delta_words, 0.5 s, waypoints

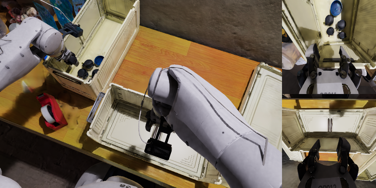R 63 657 129, -4 98 -19, -94 2 33, 55. L -297 734 431, 2 97 22, 86 10 -50, 66. Camera 938, 0 93 36, 100 0 0

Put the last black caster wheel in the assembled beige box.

R right 0 tipaway 0 open 1 L left 10 up 63 near 10 tipaway 5 ccw 6 tipright 9 open 1
